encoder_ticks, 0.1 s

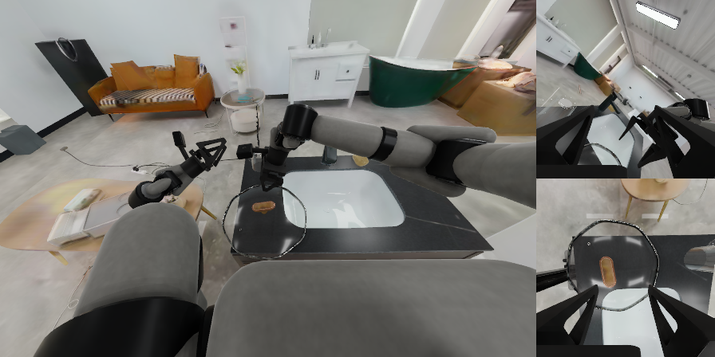R joints -52 20 -59 -114 3 74 -57, 444 88 157, 0 33 -94, 100 -1 -1, 76. L joints 12 16 36 -122 66 62 -51, 513 223 247, 59 -76 27, -66 -26 70, 90. Torso joints 589. Base. Camera 63 62 554, 70 4 -72, 1 -100 -5
1451,2273,1377,750,2085,2887,1395,76,2181,2228,2458,663,2801,2758,1465,90,589,0,0,2048

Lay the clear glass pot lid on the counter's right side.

1399,2285,1313,724,2097,2874,1387,72,2181,2228,2458,663,2801,2758,1465,90,589,0,0,2048
